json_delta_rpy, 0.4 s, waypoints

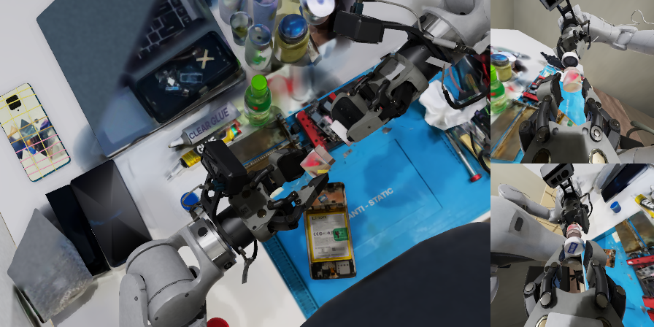R 331 -173 230, -23 94 -26, 62 -6 -78, 36. L 309 -107 210, 14 -99 8, -87 -9 48, 35. Camera 214 47 953, 19 -11 -98, -49 -87 0

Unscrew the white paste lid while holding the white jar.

{"right": {"position": {"x": -9.7, "y": 25.7, "z": -8.4}, "rotation": {"roll": -0.2, "pitch": 0.4, "yaw": 0.5}, "grip": 0.00}, "left": {"position": {"x": -0.2, "y": 0.0, "z": -0.3}, "rotation": {"roll": 0.1, "pitch": 0.0, "yaw": 0.0}, "grip": 0.00}}
